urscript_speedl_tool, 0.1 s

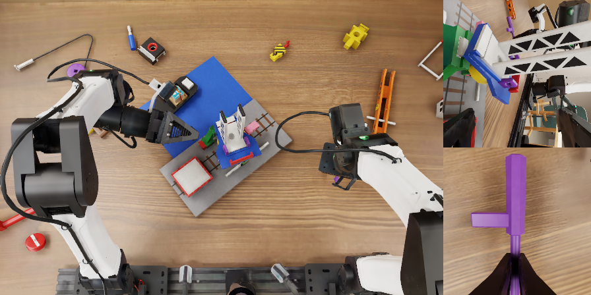R 270 852 233, 17 97 17, 96 -12 -26, 7. L -78 746 272, 95 29 -13, 24 -92 -30, 68. Camera 890, -1 95 31, 100 1 0

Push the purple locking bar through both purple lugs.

speedl(in_tool([-0.004, -0.002, 0.010, 0.00, -0.03, 0.00]), a=5) # right
rq_move(255) # right
speedl(in_tool([0.000, 0.000, 0.000, 0.00, 0.00, 0.00]), a=5) # left
rq_move(64) # left
